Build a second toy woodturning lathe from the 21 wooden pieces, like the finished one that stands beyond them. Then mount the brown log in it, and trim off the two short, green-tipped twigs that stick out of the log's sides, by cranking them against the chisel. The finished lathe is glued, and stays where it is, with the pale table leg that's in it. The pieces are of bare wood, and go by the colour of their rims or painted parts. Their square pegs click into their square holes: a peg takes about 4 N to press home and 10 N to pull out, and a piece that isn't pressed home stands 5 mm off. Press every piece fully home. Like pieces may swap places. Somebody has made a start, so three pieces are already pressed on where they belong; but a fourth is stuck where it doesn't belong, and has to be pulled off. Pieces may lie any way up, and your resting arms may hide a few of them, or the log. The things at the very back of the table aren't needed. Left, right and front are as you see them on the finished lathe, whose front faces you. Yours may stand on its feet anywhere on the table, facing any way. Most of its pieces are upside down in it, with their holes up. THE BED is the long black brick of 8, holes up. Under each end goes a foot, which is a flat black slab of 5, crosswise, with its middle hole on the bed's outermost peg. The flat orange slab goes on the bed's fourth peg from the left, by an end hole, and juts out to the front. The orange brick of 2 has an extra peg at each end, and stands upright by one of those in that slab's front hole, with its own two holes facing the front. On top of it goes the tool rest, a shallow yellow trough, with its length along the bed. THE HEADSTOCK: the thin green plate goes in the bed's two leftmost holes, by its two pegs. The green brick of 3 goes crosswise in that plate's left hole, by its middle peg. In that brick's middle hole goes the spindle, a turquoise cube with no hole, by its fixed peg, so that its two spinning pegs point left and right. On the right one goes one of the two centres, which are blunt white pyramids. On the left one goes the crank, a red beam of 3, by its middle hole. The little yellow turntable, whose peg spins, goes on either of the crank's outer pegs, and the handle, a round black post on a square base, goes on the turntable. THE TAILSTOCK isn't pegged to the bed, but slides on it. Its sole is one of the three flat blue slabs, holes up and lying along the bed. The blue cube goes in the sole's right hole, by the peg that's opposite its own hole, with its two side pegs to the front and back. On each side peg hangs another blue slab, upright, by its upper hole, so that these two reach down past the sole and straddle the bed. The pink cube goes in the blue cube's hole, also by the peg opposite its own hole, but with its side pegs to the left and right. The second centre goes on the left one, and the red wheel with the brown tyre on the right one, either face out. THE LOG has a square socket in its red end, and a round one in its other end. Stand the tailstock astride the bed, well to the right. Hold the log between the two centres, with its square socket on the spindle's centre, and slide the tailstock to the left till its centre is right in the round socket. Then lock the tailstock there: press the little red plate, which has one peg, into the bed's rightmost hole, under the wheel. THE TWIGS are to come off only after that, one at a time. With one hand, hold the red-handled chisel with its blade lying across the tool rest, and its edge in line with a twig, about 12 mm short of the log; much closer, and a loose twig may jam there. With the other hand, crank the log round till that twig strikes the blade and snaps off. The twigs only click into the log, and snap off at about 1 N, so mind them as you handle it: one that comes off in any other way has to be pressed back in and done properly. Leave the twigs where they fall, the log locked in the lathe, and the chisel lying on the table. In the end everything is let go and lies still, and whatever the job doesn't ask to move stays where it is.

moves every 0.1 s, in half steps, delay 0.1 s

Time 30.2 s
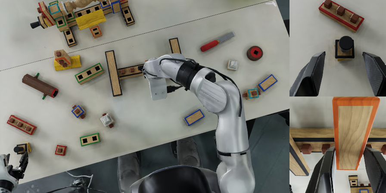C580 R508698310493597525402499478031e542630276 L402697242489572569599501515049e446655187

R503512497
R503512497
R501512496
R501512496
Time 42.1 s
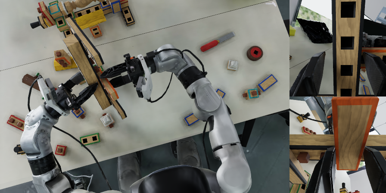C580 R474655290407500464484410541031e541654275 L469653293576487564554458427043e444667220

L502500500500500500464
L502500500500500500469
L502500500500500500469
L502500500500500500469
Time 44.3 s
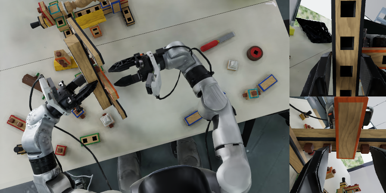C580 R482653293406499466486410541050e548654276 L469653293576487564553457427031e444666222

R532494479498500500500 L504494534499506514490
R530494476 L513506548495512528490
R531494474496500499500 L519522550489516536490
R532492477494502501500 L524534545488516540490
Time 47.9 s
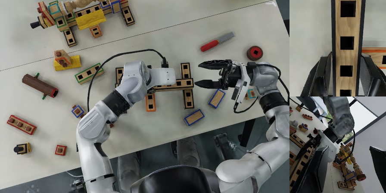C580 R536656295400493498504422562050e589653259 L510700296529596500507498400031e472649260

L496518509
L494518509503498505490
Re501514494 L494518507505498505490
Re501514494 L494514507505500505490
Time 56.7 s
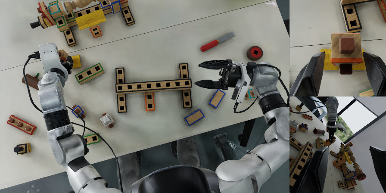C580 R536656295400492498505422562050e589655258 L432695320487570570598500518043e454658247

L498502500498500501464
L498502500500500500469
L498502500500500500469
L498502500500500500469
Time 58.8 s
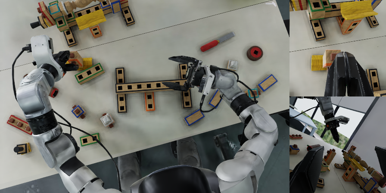C580 R513662300405469508523453585064e580665261 L446672318523564573595468498000e450649246

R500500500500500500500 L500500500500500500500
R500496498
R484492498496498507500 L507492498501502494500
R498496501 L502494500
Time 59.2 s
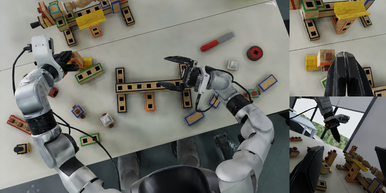C580 R513663300405470509523453585064e578667262 L446673318522565573595469498000e450649246

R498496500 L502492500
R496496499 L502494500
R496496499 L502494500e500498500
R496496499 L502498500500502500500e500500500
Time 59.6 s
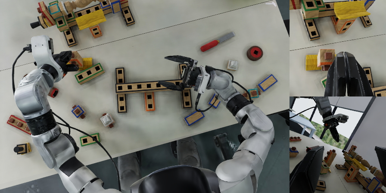C580 R513663300405470509523453585064e578666262 L446673318523565573595468499000e450649246

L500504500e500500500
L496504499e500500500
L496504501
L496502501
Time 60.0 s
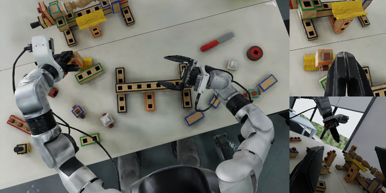C580 R513663300405470509523453585064e578666262 L447673318524565572595468498000e450649246

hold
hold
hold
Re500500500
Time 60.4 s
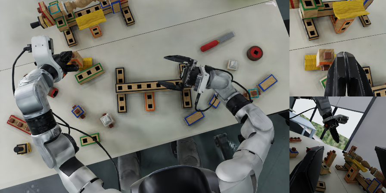C580 R513662300405469508523453585064e578666262 L446673318523565572595468498000e450649246

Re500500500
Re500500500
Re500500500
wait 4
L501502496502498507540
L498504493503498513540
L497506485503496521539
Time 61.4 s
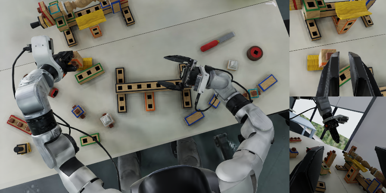C580 R513662300405469508523453585064e578666262 L445674318520565573596472499021e450650246

L496504481504494528520
L496508474500492533507
L494510472498490534500
L494518482494492523500
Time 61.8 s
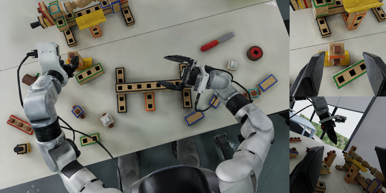C580 R513662300405469508523453585064e578666262 L445676314503568573600492503050e449657243

L494520492495494511500
L494522499497496505500
L494526499497496505500e492500490
L494524501497496505500e492498490
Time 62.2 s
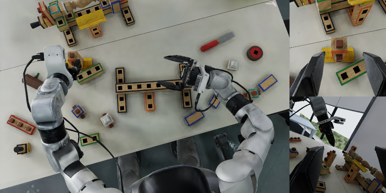C580 R513662300405469508523453585064e578666262 L444679313496569572600499506050e450659242

L500522500
L500524500496498499500
L496520499
L497514497
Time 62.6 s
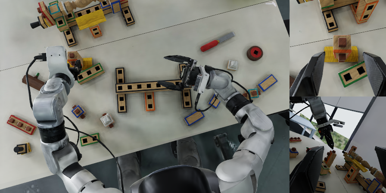C580 R513662300405469508523453585064e578666262 L444682314496570572600500506050e449659241

L497510497
L499508498
L499506498
L499506498
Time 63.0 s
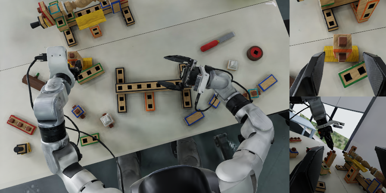C580 R513662300405469508523453585064e578666262 L444683314496570571600499507050e449659241

L497504497
L497504497
L499502498
hold
hold
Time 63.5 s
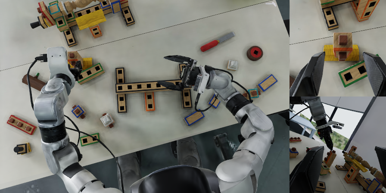C580 R513662300405469508523453585064e578666262 L444683313496570571600499507050e449660241

hold
hold
L499508506
L498518510498500501500
L496526516
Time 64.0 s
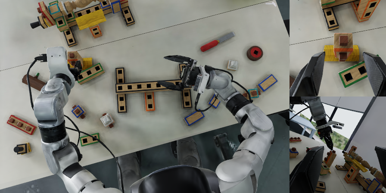C580 R513662300405469508523453585064e578666262 L443685314495571570600499507050e449660241

L500526518
L499520520
L499516520
L499508514
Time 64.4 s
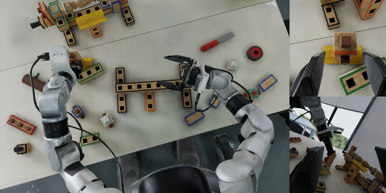C580 R513662300405469508523453585064e578666262 L443689317495571570600499508050e451660243

L499508514
L501508515
L501508515
L501508515
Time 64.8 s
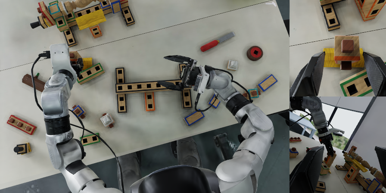C580 R513662300405469508523453585064e578666262 L443691318495571570600499508050e452660244

L501506515
L501506513
L502504511
L502500509501500502460
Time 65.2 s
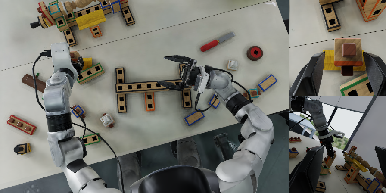C580 R513662300405469508523453585064e578666262 L442693320495571570600499508050e452659245

L502496507501500502460
L503496505501502502464
L501496504501502502470
L501496504501502502470
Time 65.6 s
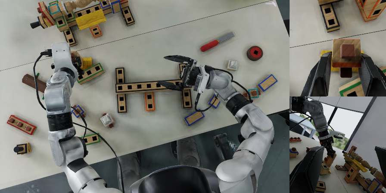C580 R513662300405469508523453585064e578666262 L443693320495571570600499508031e453659245

L501496504502500500470
L501496502
L501496502
L501496502
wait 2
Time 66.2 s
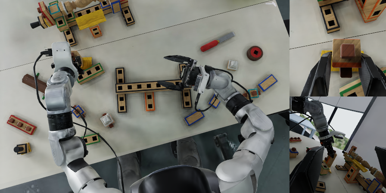C580 R513662300405469508523453585064e578666262 L443693320495571570600500507031e453659246

hold
hold
R497510495498502501500 L502492500
R494522492497504503500 L502482500
R486542482495508505500 L503462497500502498490
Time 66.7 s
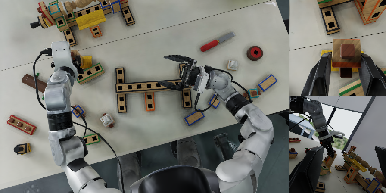C580 R512663300406468510524454585064e578667262 L443691321495570571600500507031e453659246

R480556479492512506500 L503448495
R472550481493512504500 L510442494501506494490
R463538485495510503500 L520446493502510490490
R458516494 L532444487504516482490
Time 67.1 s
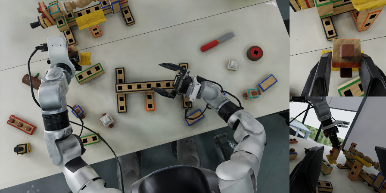C580 R507670297409463518533459585064e574673259 L444681321498569572600498505031e451655246

R454504501 L543438486508522477490
R468498505 L536454488504518482490
R482500498 L543458486505522479490
R495502497 L552456480507526473490
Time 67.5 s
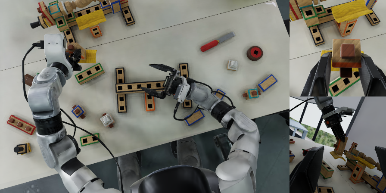C580 R502671298409464520534460585064e572674260 L451672319515565574599486493031e449651245

R497502495 L557452475510530467490
R497502495 L564454472508532465490
R499502496 L561462467506530465490
L560470465505530462490
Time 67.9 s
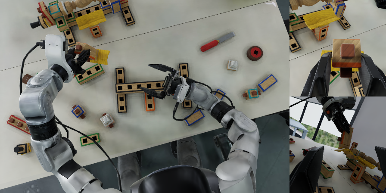C580 R501671297409465520534460585064e572674260 L461663315540556573591468474031e448651243

L558474463503528462490
L556474464503526460490
L553476461504526458490e489514477
L551480461504524458490e489516477
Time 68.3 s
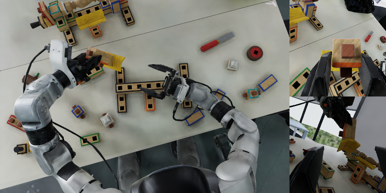C580 R501671297409464519534459585064e572674260 L471659309562542566577450460031e447653241

L535484473503516472490
L532488477502514474490
L526488477503510472490
L526490475503512470490
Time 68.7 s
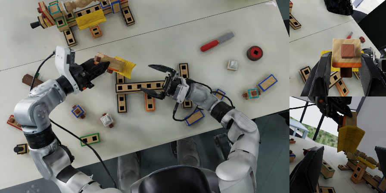C580 R501671297409465519534460585064e572674260 L476658305573530561564438454031e446655239

L519488482503508478490
L514492485502506482490
L514496485500506482490e495510486
L513500487500506482490e495510485
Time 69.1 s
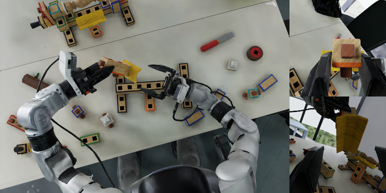C580 R501671297409465519534460585064e572674260 L479657303579520558554432450031e446659237

L514502485500506482490
L514502485500506482490
L514500485500506484490
L508496492501504488490
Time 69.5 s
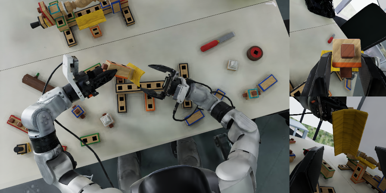C580 R501671297409465519534460585064e572674260 L482658301582514556547428449031e446661235

L503494495500502492490
L501496496
L499498496
L499500496
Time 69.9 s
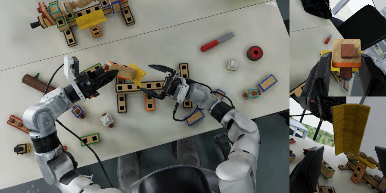C580 R501671297409465519534460585064e572674260 L482657301582512556546428448031e446662235

L499500496
hold
hold
hold
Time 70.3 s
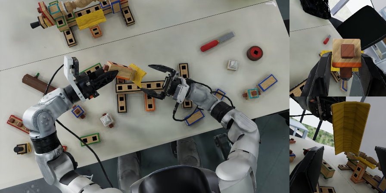C580 R501671297409465519534460585064e572674260 L482657300582511556545427448031e446662234

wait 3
R491498504
R484496506501498502500
R477494509
R477494511
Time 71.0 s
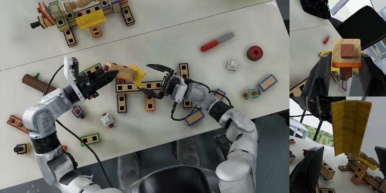C580 R499671297408464518533459585064e570674261 L482657300582511555544426449031e446662234

R477492509
R477492509
R484494506
R485494505
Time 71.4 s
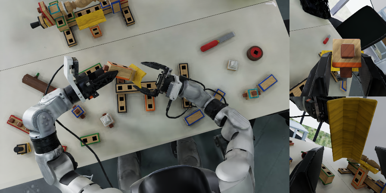C580 R495669299409464519533460585064e567675262 L482657300582511555544426449031e446662234

R485492505
R483492504
R483492502
R483492502
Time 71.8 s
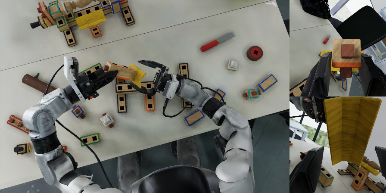C580 R493669299409464519534460585064e566674263 L482657300582511556544426449031e446662234

R485492503
R487492501
R492494500501500502460
R494494499501498502460
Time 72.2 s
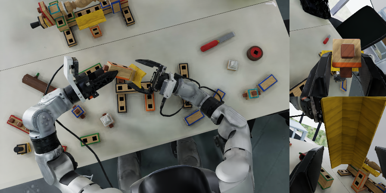C580 R492668300409464519534460585056e565674263 L482657300582511556544426449031e446662234

R496494499501498502460
R498494500502498500460
R496494499502500500460
R496494499501500502460
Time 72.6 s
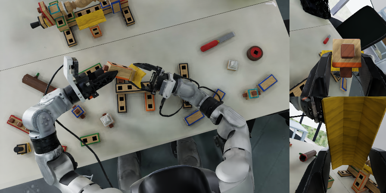C580 R491668300409464519534459585043e564674263 L482657300582511556544426449031e446662234

R496496499
R498496500
hold
hold
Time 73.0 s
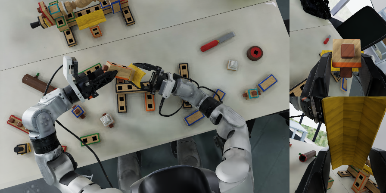C580 R491668300409464519534460585043e564674264 L482657300582511556545427449031e446662234

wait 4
L502500499500500500520
L502500500500500500520
L502500500500500500516
R503506505
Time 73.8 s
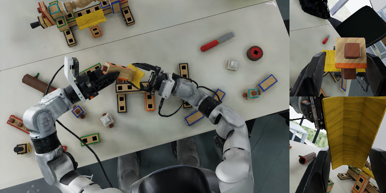C580 R491667299409462518534459585043e563674264 L482657300583510555544426448048e446662234

R503506505
R503506503
R502506500
R502504500 L478496489
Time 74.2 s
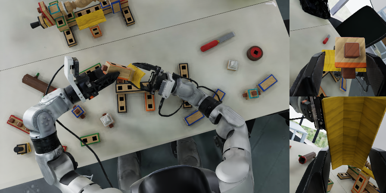C580 R491667300409462518534459585043e563674264 L482657300583511555544426449050e446662234

R502504500 L459494476
L440502467498502508500
L433510463497504514500
L450528478493508527500
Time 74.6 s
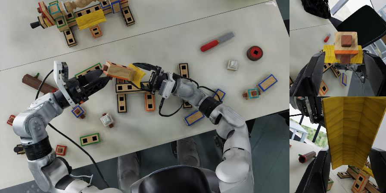C580 R491668300409463518534459585043e564674264 L473657295583514555546428448050e443658231

L471538493492512535500
L486544507493514539500
L486550509490514543500
L488550507492514543493
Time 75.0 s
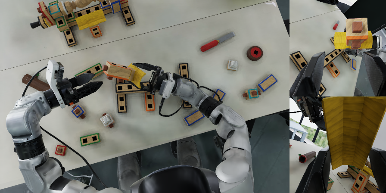C580 R491668300409463518534459585043e564674264 L471661294583530547554436445050e442652232

L486548507494512544493
L486544507496512544500
L486540509498514545500
R499498487505496497490 L486538509498516543500
